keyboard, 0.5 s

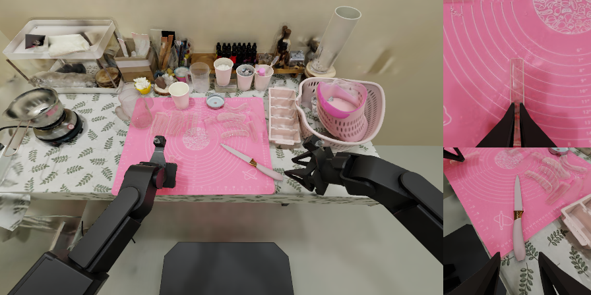R 192 487 221, -60 69 41, 58 1 82, 44. L -171 578 245, 5 89 46, 100 -1 -9, 5. Base. Camera 594, 0 87 50, 100 0 0

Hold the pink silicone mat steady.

L> d4 r3 w1 i1 e1 l1 z26 B 0 0 -0.1
